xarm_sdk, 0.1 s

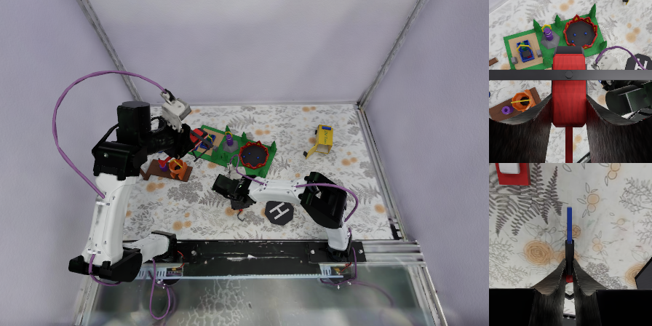R 183 50 41, 39 10 -92, 19 -98 -3, 9. L 253 191 377, 65 -54 -54, -63 -77 0, 34. Camera -170 14 965, 51 2 -86, 0 -100 -2
right.set_servo_cartesian([183.1, 49.8, 41.3, -178.0, -23.7, 10.2])
right.set_gripper_position(82)
left.set_servo_cartesian([252.9, 191.4, 377.3, 179.7, -57.6, -39.0])
left.set_gripper_position(323)

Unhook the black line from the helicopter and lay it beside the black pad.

right.set_servo_cartesian([178.5, 40.1, 36.5, -179.9, -22.3, 10.7])
right.set_gripper_position(0)
left.set_servo_cartesian([252.9, 191.5, 377.2, 179.7, -57.6, -38.9])
left.set_gripper_position(0)
